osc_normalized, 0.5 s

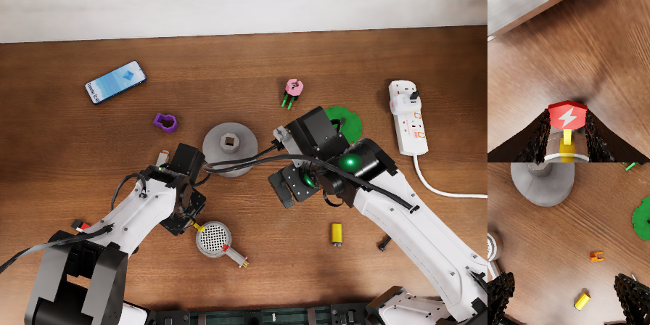R 279 -86 177, 29 18 -94, 51 -86 0, 93. L 237 159 25, 0 0 -100, 76 -64 0, 35. Camera 33 24 906, 35 0 -94, -4 -100 -1

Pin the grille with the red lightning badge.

[0.000, 0.000, 0.000, 0.000, 0.000, 0.000, -0.98, 0.000, -0.003, -0.001, 0.014, -0.001, -0.002, 0.53]
